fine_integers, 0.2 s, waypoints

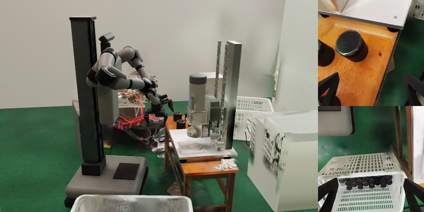R 308 -192 170, 1 -2 -100, 100 -2 1, 89. L 348 170 104, 53 -52 -67, -81 -55 -22, 89. Camera 468 -1759 862, -9 94 -34, 100 9 0
30831,-19212,17045,22312,21803,-111,8906,34782,16974,10358,23276,-13813,11733,8917

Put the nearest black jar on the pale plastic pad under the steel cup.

30831,-19212,17045,22312,21803,-111,8906,35262,16750,8349,22799,-10846,14071,8917
